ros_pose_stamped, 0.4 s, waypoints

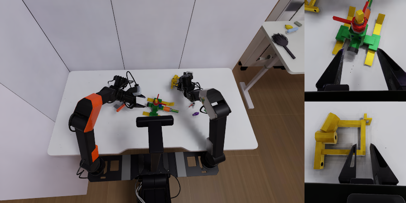R 482 -240 31, 78 -12 -61, -19 -98 -4, 23. L 314 41 101, 1 -82 -57, -100 -1 0, 59. Camera -144 24 921, 49 -3 -87, -5 -100 1
right_pose: {position: {x: 0.4822, y: -0.2399, z: 0.0310}, orientation: {x: 0.893, y: -0.094, z: 0.439, w: 0.024}}
right_gripper: {position: 0.0233}
left_pose: {position: {x: 0.3139, y: 0.0413, z: 0.1013}, orientation: {x: 0.631, y: -0.622, z: 0.329, w: 0.325}}
left_gripper: {position: 0.0585}

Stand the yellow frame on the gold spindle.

right_pose: {position: {x: 0.5011, y: -0.2433, z: 0.0132}, orientation: {x: 0.894, y: -0.092, z: 0.438, w: 0.026}}
right_gripper: {position: 0.0225}
left_pose: {position: {x: 0.3139, y: 0.0413, z: 0.1013}, orientation: {x: 0.632, y: -0.622, z: 0.329, w: 0.325}}
left_gripper: {position: 0.0601}
